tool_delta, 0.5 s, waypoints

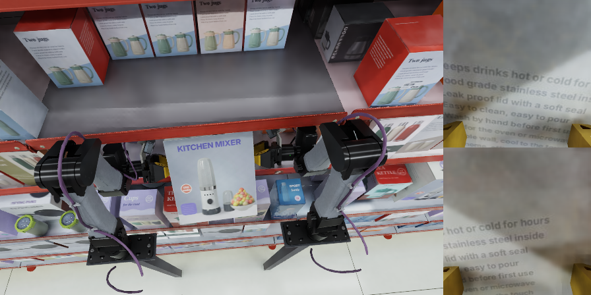R 93 737 410, -100 3 -4, 0 67 74, 68. L -178 748 374, 99 2 11, 9 -70 -71, 65. Camera 840, -1 86 51, 100 2 0

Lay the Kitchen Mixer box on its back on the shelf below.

R504518521506491538501 L516481517498494467501
